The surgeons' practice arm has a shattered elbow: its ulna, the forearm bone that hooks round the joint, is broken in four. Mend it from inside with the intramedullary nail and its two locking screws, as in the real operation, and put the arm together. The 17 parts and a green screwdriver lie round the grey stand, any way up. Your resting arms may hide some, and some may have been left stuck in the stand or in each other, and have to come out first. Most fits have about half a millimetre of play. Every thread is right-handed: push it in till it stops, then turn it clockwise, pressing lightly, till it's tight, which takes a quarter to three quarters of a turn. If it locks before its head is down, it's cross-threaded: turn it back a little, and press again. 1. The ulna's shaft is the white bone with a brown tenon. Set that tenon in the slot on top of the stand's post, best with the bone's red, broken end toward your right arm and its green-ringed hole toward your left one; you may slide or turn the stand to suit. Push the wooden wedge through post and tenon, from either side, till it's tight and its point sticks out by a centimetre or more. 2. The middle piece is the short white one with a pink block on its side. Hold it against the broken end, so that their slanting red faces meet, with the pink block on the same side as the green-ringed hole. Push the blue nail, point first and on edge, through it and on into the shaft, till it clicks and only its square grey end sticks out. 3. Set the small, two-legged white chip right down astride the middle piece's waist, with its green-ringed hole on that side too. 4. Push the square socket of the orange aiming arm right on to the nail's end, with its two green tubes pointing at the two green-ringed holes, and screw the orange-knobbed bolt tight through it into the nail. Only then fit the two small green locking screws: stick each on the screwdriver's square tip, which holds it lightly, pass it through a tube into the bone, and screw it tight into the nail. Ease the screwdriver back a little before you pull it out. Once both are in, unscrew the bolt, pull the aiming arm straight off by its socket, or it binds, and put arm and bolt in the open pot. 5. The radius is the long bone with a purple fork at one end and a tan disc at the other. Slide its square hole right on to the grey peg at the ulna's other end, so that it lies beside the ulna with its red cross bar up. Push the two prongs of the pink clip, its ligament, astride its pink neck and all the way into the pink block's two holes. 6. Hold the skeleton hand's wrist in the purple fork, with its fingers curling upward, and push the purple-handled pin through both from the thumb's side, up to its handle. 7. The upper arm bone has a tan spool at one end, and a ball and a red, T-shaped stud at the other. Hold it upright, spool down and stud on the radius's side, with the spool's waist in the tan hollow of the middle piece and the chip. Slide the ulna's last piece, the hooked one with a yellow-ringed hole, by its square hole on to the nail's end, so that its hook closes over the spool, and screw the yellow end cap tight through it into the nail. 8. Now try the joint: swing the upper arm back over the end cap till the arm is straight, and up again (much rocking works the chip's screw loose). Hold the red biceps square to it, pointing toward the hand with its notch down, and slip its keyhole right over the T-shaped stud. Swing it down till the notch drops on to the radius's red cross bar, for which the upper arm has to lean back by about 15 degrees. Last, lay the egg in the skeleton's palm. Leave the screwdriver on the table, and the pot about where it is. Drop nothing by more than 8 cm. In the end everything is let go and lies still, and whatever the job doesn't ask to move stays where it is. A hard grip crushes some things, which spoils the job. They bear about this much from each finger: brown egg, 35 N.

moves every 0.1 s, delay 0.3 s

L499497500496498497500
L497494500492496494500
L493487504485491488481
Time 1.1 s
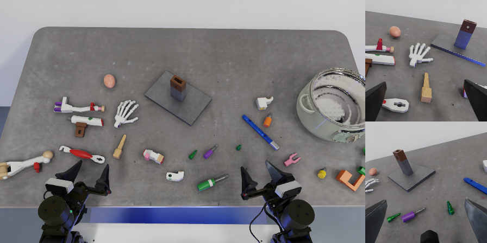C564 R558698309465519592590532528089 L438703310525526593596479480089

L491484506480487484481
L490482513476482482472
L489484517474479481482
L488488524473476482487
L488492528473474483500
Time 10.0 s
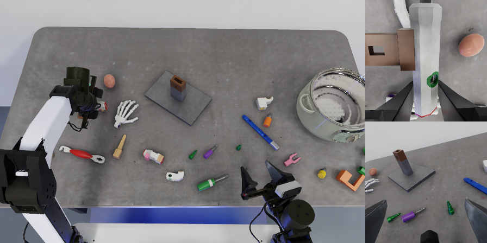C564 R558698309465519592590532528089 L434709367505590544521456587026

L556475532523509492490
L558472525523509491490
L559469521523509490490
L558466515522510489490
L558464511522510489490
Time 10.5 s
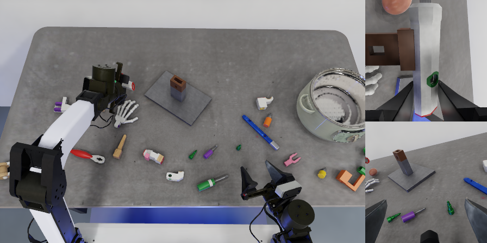C564 R558698309465519592590532528089 L458701382521568570525427563026

L558462504522510488490
L558461498521511487490
L555460492521511487490
L553459488520511486490
L548467485518510487490
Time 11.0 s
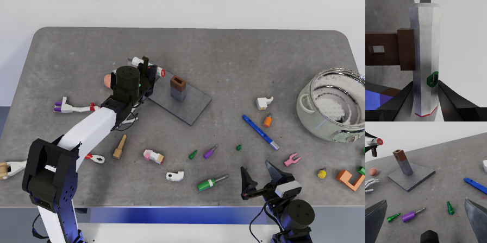C564 R558698309465519592590532528089 L485687386540538583519408533026

L543475484517510488490
L530500488512507491490
L519518491508505494490
L509524495505503497490
L504519497504502498490
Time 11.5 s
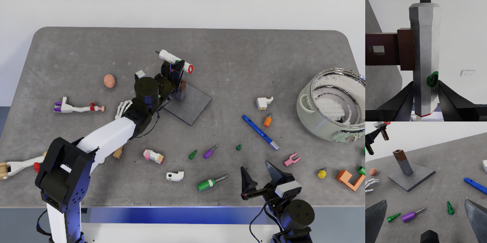C564 R558698309465519592590532528089 L506675380556507583503400506026

L503506498503502498490
L503500498503502499490
L503497499502502499490
L503498499
L503499499
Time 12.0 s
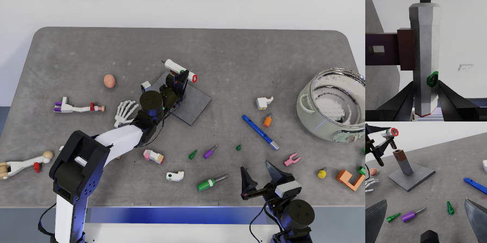C564 R558698309465519592590532528089 L508685379557502582500400502026

L503499499
L503499499
L502498499
L501498499
hold
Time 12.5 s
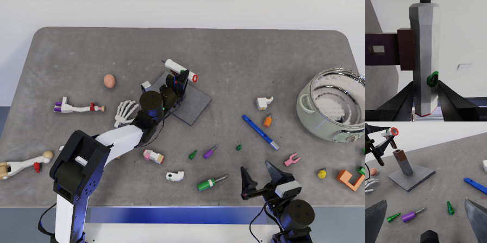C564 R558698309465519592590532528089 L509684379558501582499400502026

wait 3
L501501500
L501502500
L502505500
L502508500499501500490
L502509500
L501508500
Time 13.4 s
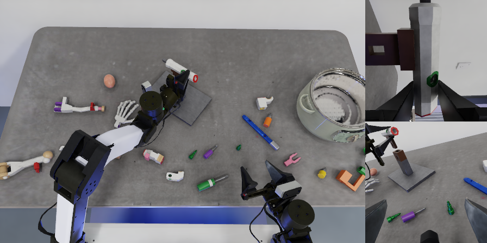C564 R558698309465519592590532528089 L509684379558500581499400501026

L500507501
L500507500
L500507500
L500507500
L500508500
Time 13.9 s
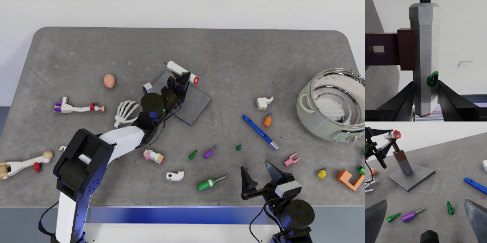C564 R558698309465519592590532528089 L510687379559500581499400501026

L499508500
L499507500
L500508500
L500507500
L500508500
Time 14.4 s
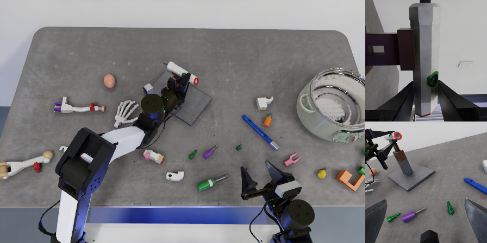C564 R558698309465519592590532528089 L510688379559499581499400500026

L499508500
L499508500
L500507500
L500504500
hold
hold
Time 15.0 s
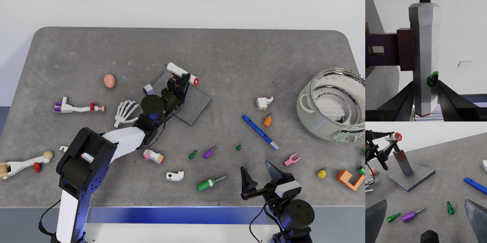C564 R558698309465519592590532528089 L510689379559500581499400500026

hold
L500501500
hold
L500503500
L500505500
L500506500
L500506499
L500506499
L500507500501501501490
L501508500
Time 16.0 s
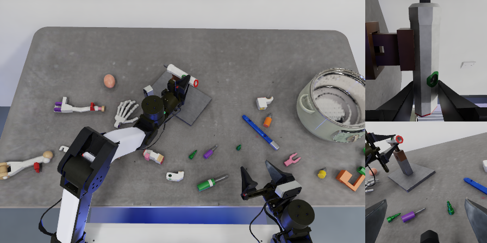C564 R558698309465519592590532528089 L510691379559501581499400502026

L501507500
L500504499
L500503499
L500504500
L500505500
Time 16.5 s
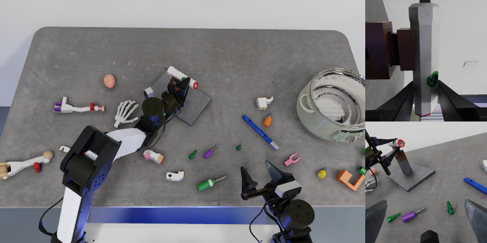C564 R558698309465519592590532528088 L510695379559502580500400502026

L501505500
L500503500
L500502500
L500503500
L501502500
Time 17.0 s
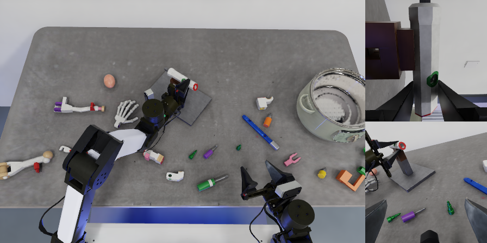C564 R558698309465519592590532528088 L510697379560501580500400502026

L500502500
L500503500
L500502500
L501502500
L501502500
L500502500
hold
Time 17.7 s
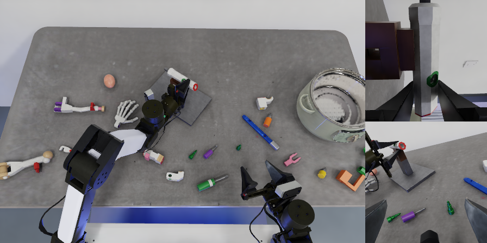C564 R558698309465519592590532528088 L510697379560500580499400501026

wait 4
L500500500
L500498500
hold
hold
L500499500500500500514
L500499500500500500514
L500499500500500500512
L499495501
L500495500
